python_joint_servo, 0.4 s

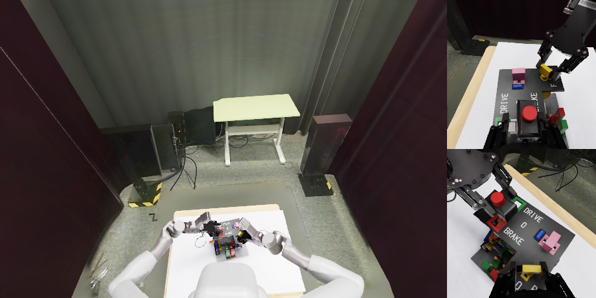R joints 34 60 -64 -115 56 33 -3, 410 -92 206, 47 54 -69, 76 -65 0, 34. L joints -43 43 64 -85 -36 9 -44, 449 24 218, 13 -86 -50, -99 -15 0, 43. Camera -55 -9 1386, 71 -2 -71, -6 -100 -3
right.servo_j([0.591, 1.047, -1.121, -2.011, 0.970, 0.569, -0.059])
right.gripper.move(0.034)
left.servo_j([-0.744, 0.759, 1.117, -1.481, -0.628, 0.162, -0.767])
left.gripper.move(0.043)

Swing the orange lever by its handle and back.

right.servo_j([0.591, 1.047, -1.121, -2.011, 0.970, 0.569, -0.058])
right.gripper.move(0.000)
left.servo_j([-0.766, 0.735, 1.117, -1.431, -0.625, 0.154, -0.789])
left.gripper.move(0.042)
